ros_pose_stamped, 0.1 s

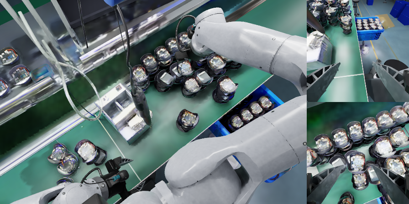R 333 -507 193, 29 -13 -95, -37 -93 1, 73. L 125 -91 107, -6 -70 -71, -100 9 0, 81. Camera 45 -114 841, 32 -24 -92, -61 -79 -1
right_pose: {position: {x: 0.3327, y: -0.5069, z: 0.1932}, orientation: {x: 0.969, y: -0.188, z: 0.158, w: 0.034}}
right_gripper: {position: 0.0725}
left_pose: {position: {x: 0.1249, y: -0.0913, z: 0.1071}, orientation: {x: 0.624, y: -0.682, z: 0.257, w: 0.281}}
left_gripper: {position: 0.0812}

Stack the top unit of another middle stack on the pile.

right_pose: {position: {x: 0.3367, y: -0.5046, z: 0.1635}, orientation: {x: 0.967, y: -0.201, z: 0.152, w: 0.032}}
right_gripper: {position: 0.0733}
left_pose: {position: {x: 0.1248, y: -0.0913, z: 0.1070}, orientation: {x: 0.624, y: -0.683, z: 0.256, w: 0.281}}
left_gripper: {position: 0.0826}
